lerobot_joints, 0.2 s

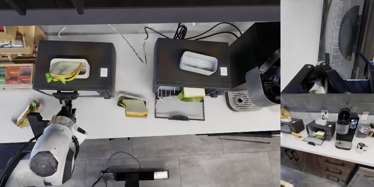R joints 97 22 -62 -135 47 178 78, 566 280 207, 57 12 -81, 81 8 58, 53. Camera 452 9 963, 21 -3 -98, 0 -100 3
{"j1.pos": 96.6, "j2.pos": 22.3, "j3.pos": -62.4, "j4.pos": -134.7, "j5.pos": 46.8, "j6.pos": 177.6, "j7.pos": 78.0, "grip.pos": 60}

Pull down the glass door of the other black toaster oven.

{"j1.pos": 102.2, "j2.pos": 35.0, "j3.pos": -68.8, "j4.pos": -128.8, "j5.pos": 45.9, "j6.pos": 168.8, "j7.pos": 89.7, "grip.pos": 60}
